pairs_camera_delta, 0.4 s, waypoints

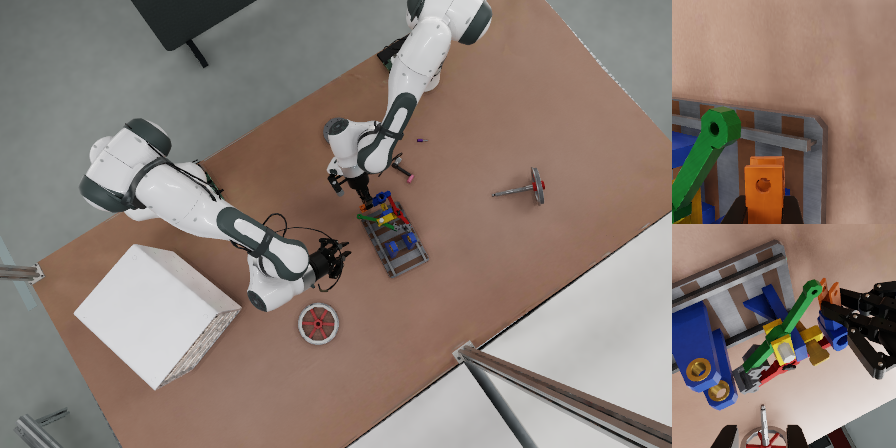R 29 78 1203, 65 -33 68, -25 -94 -22, 27. L 114 -72 1391, 30 62 72, -35 -63 69, 19. Camera 1466, -1 -18 -98

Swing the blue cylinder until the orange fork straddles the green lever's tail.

R: position x=+0 y=+0 z=+0 rotation rx=-0.2 ry=-0.5 rz=+0.1 grip=-1 | L: position x=-1 y=-12 z=+0 rotation rx=+7.1 ry=-3.6 rz=+8.7 grip=-19
